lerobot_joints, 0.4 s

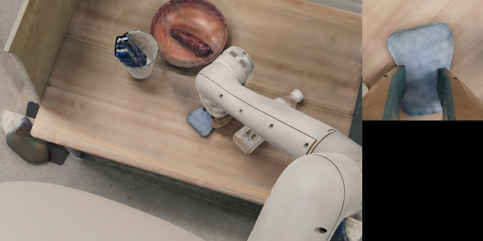R joints -7 58 55 84 -49 67 -77, 539 -29 16, 0 0 -100, 69 72 0, 55. Camera 155 -53 1339, 25 7 -96, 28 -96 0
{"j1.pos": -7.3, "j2.pos": 58.0, "j3.pos": 54.6, "j4.pos": 84.0, "j5.pos": -49.1, "j6.pos": 66.9, "j7.pos": -77.3, "grip.pos": 37}

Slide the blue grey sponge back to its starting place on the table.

{"j1.pos": -0.5, "j2.pos": 60.8, "j3.pos": 52.9, "j4.pos": 75.9, "j5.pos": -48.4, "j6.pos": 69.5, "j7.pos": -82.3, "grip.pos": 27}
